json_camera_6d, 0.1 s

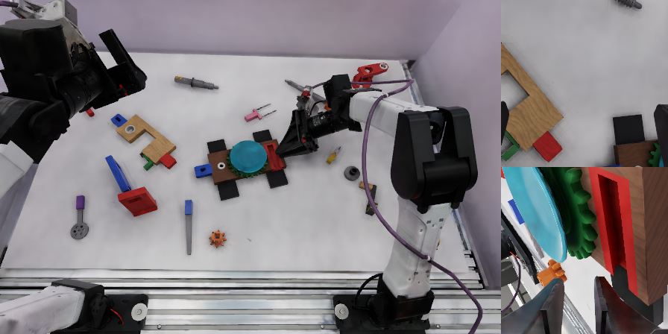R 82 -44 751, -85 26 46, 53 39 75, 18. L -253 -167 552, 2 -58 81, 94 -27 -21, 87. Camera 704, 3 -46 -89
{"right": {"position": [0.082, -0.044, 0.751], "rotation": [-0.016, -0.881, 0.473, 0.533, 0.393, 0.749], "gripper": 0.018}, "left": {"position": [-0.253, -0.167, 0.552], "rotation": [-0.341, -0.767, -0.543, 0.940, -0.268, -0.212], "gripper": 0.087}}

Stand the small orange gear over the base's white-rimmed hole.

{"right": {"position": [0.082, -0.052, 0.733], "rotation": [-0.028, -0.894, 0.448, 0.530, 0.367, 0.765], "gripper": 0.019}, "left": {"position": [-0.253, -0.167, 0.552], "rotation": [-0.340, -0.767, -0.544, 0.940, -0.267, -0.212], "gripper": 0.087}}
